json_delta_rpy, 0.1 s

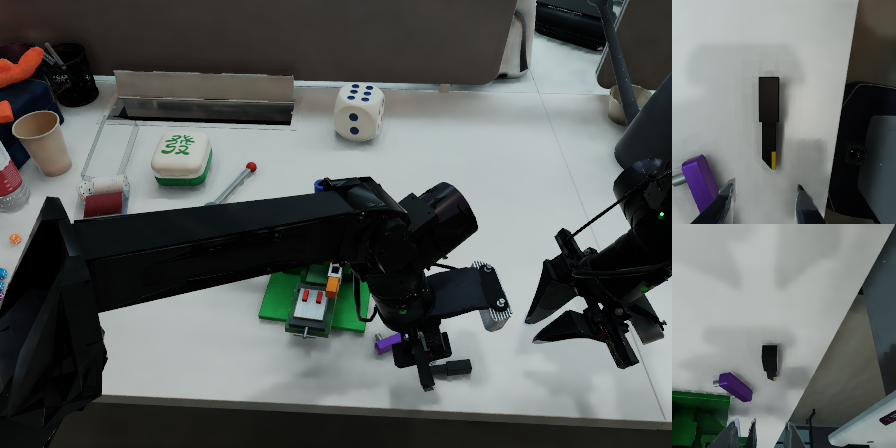R 300 -245 100, -8 49 -87, -99 -15 1, 26. L 285 -122 68, 3 -35 -94, -99 -14 2, 32. Camera -32 -36 616, 68 5 -73, 7 -100 0

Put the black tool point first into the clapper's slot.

{"left": {"position": {"x": 0.1, "y": 0.4, "z": 0.5}}}
